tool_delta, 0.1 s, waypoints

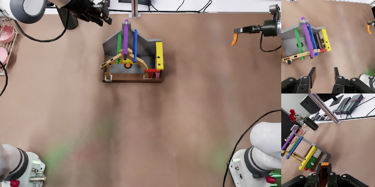R 477 851 769, -82 49 31, 58 62 53, 14. L -124 629 608, 55 82 18, 82 -49 -28, 39. Camera 1147, 1 89 45, 100 -1 0

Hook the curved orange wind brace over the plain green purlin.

R497444519503502498486 L508519528491502502501
